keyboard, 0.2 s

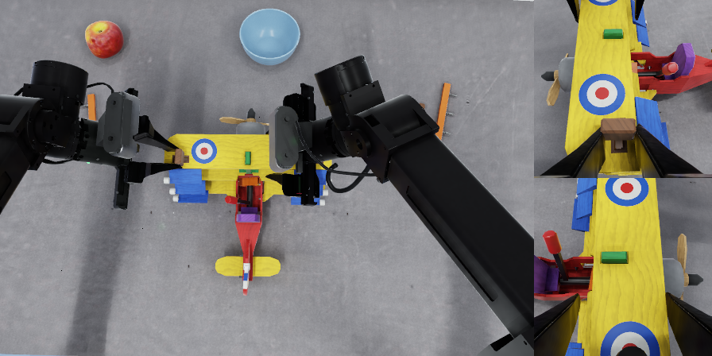R 12 615 252, -62 77 15, 2 -18 98, 67. L -141 607 241, 76 65 8, -5 18 -98, 23. Camera 766, 0 95 32, 100 0 0

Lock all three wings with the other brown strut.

R> d19 r16 s1 i1 q2 l2 L> x11
